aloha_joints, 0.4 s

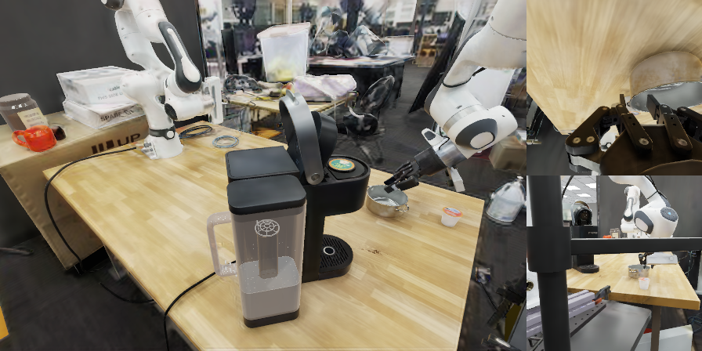R joints 9 43 -36 -122 108 127 -140, 571 -178 60, 58 34 -74, -50 87 1, 40. Camera 259 589 527, 69 -53 -50, -62 -78 -3
[0.166, 0.743, -0.627, -2.135, 1.876, 2.213, -2.449, 0.45]

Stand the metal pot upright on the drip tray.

[0.163, 0.784, -0.615, -2.099, 1.897, 2.221, -2.455, 0.45]
